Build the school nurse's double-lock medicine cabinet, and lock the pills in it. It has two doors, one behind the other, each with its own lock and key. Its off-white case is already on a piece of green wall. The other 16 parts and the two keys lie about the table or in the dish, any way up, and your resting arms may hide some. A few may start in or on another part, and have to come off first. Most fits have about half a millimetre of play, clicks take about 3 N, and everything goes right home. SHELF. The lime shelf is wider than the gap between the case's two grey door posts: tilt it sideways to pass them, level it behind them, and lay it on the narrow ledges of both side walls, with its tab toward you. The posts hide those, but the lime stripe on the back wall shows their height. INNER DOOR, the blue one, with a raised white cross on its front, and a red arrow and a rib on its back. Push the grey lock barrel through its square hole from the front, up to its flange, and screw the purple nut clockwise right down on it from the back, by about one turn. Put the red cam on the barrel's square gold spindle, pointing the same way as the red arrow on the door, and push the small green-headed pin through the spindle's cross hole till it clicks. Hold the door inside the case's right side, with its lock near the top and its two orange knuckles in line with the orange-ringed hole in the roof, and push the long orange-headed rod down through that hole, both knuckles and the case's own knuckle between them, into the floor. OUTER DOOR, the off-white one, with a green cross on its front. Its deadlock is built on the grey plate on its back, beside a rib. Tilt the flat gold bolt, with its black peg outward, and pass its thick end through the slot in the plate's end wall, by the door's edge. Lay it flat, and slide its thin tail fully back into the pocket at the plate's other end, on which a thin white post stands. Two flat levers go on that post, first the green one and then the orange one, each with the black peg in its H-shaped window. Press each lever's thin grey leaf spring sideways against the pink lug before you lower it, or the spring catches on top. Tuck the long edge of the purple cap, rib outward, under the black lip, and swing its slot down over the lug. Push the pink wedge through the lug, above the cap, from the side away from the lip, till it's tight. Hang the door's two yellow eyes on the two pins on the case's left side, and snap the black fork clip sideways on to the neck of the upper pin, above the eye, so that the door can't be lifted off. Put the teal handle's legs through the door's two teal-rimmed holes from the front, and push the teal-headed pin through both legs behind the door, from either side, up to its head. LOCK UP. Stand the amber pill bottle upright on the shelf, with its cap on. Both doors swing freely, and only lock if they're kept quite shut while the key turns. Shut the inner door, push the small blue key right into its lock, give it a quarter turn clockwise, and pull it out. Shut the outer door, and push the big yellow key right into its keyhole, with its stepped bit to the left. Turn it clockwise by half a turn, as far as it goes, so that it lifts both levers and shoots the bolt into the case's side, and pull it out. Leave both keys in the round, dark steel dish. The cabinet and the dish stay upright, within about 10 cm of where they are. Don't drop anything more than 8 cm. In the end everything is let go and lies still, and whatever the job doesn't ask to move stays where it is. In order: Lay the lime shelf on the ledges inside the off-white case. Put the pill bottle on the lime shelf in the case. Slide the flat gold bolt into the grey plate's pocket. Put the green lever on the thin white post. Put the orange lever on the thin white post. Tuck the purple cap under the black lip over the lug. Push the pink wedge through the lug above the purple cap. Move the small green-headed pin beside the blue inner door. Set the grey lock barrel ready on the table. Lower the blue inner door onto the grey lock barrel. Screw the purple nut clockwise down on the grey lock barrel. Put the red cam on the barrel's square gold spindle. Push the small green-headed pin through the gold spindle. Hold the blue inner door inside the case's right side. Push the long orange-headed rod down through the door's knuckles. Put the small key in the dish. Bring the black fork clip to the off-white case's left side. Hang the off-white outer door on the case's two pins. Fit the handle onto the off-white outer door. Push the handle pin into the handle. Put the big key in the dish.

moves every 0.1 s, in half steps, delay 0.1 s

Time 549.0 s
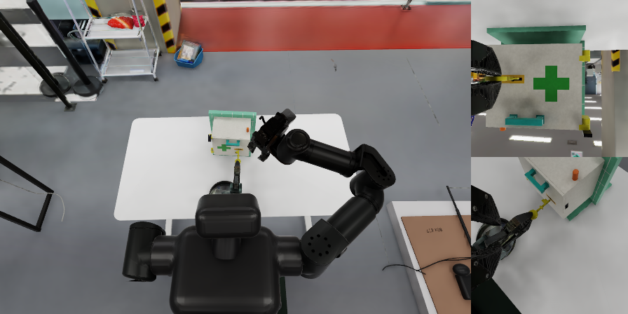C560 R519740388485598514570520432028e601693336 L502787406505500600499400500006e442762292

L501498506
L501498510
L502500514
L502502514
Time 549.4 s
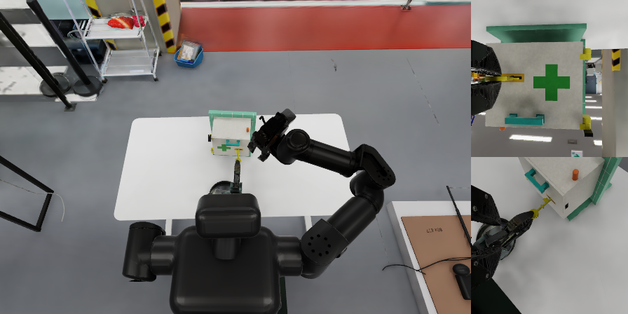C560 R519740388485598514570520432028e601693336 L502787407506499600499400499006e442762293

L501500510e495498519
Le494498515
hold
hold
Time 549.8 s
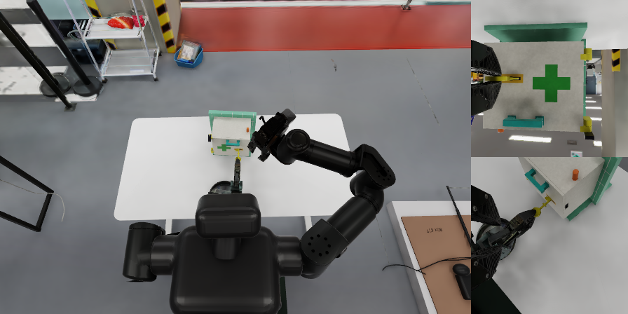C560 R519740388485598514570520432028e601693336 L502787409505500600499400500006e442762295

L501500504
L501500510
L502500516
L501500518
L501500518e497494525
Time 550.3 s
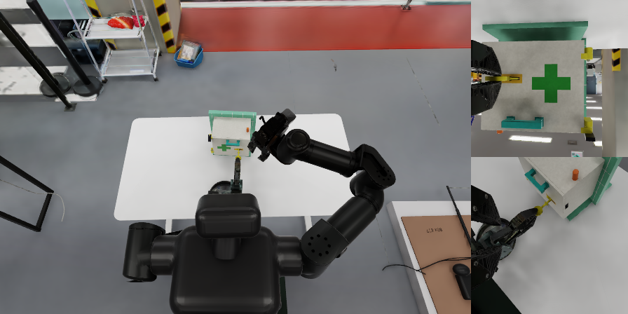C560 R519740388485598514570520432028e601693336 L502787411505500600499400500006e442762297

L502500518e496494529
L502498514
L502500512
L502500514
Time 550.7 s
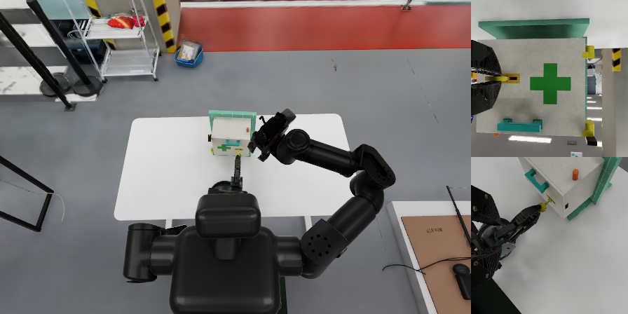C560 R519740388485598514570520432028e601693336 L502787414505500600499400500006e442761301

L502500514
L502500512
L501498510e496496515
L501498510e496496515
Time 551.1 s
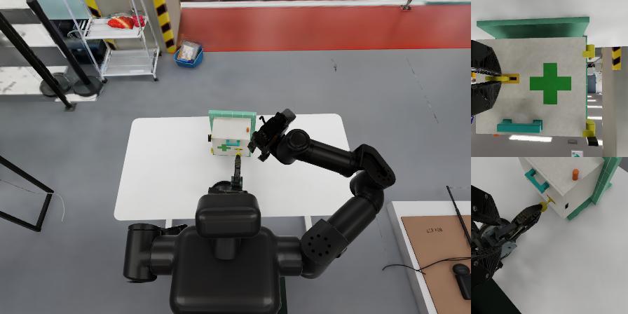C560 R519740388485598514570520432028e601693336 L502787414505499600500400499006e442760301

L501498510
L501498510
L501498510
L501498510
L501498510
L501498510
L501498510
L501498510
L501498510
L501498510
L501498510501502508495
L501498510501502518495
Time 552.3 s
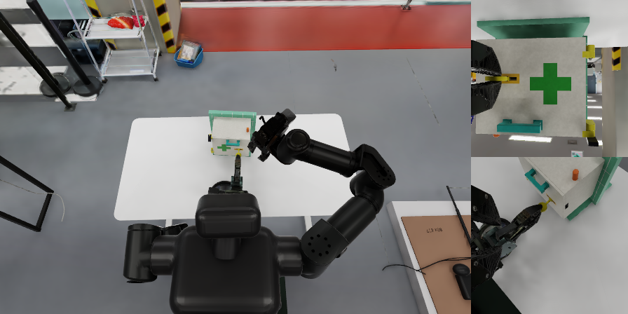C560 R519740388485598514570520432028e601693336 L502787414505499600501400499006e442760303

L501498510501500524495
L501498510501500524495
L501498510501500524495
L501498510501500524495
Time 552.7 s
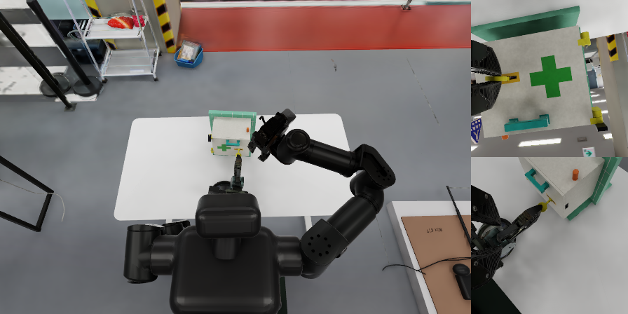C560 R519740388485598514570520432028e601693336 L502787414506499600517401498006e442759306

L501498510501500524495
L499498510501502524495
L499498510501502524495
L501498510501500524495
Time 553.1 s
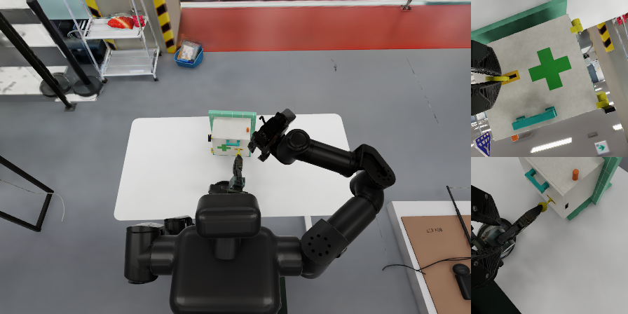C560 R519740388485598514570520432028e601693336 L502787414506499600534406497006e443758310

L501498510501500524495
L501498510501500524495e501498506
L501498508501500524495e500500502
L499500508501500524495
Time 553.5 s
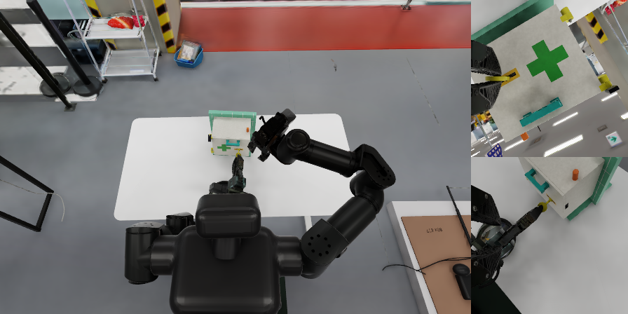C560 R519740388485598514570520432028e601693336 L502787414506499600550413496006e443757313

L499498510501500524495
L499498510502502526495
L499498508502502526495
L499498508502500526495e492500503
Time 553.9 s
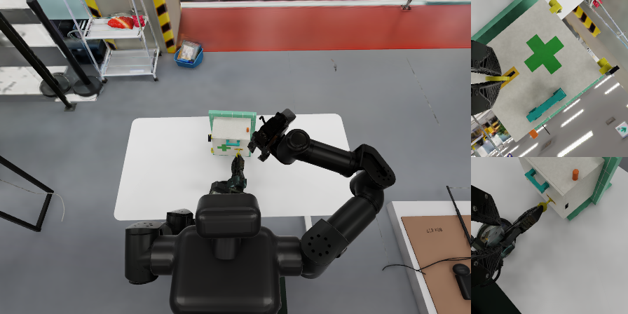C560 R519740388485598514570520432028e601693336 L502787414506499600564423495006e442756315

L501498510501500524495e494502499
L499500510501500522495
L499498508502500526495
L499498510502500528495
